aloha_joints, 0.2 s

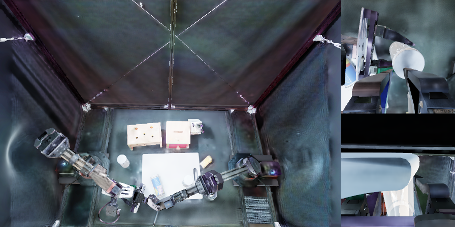R joints 21 62 -34 71 -43 -59, -136 256 53, 32 93 -17, -95 32 -2, 48. L joints -33 -16 35 1 67 62, -137 238 141, -2 -6 -100, 9 99 -6, 14. Camera -229 18 1237, 45 -2 -89, 1 -100 2
[-0.572, -0.286, 0.613, 0.020, 1.177, 1.073, 0.23, 0.370, 1.076, -0.594, 1.237, -0.744, -1.025, 0.76]

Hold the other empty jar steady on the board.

[-0.588, -0.288, 0.645, -0.012, 1.188, 1.441, 0.00, 0.369, 1.070, -0.595, 1.253, -0.750, -1.019, 0.69]
